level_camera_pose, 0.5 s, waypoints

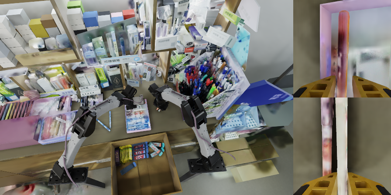R 100 979 558, 10 98 15, 81 1 -58, 9. L -93 973 587, 31 88 37, 15 34 -93, 19. Camera 997, -1 83 55, 100 1 0
R525745390510598515581501442009 L477743397531588537515534407019

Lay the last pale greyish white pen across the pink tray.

R523732391503597524586510450003 L468725394534586539500542409018
